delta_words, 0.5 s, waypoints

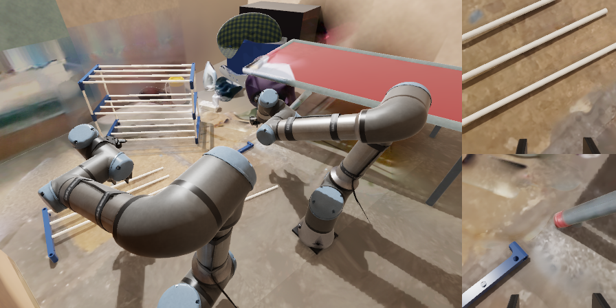R 160 679 1069, 5 80 60, 100 -5 -1, 58. L -441 680 668, -5 94 34, 99 0 15, 45. Camera 926, -1 63 77, 100 1 0

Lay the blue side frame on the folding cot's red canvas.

R left 136 down 103 away 31 tipnear 8 cw 43 tipleft 7 open 1 L right 0 close 1
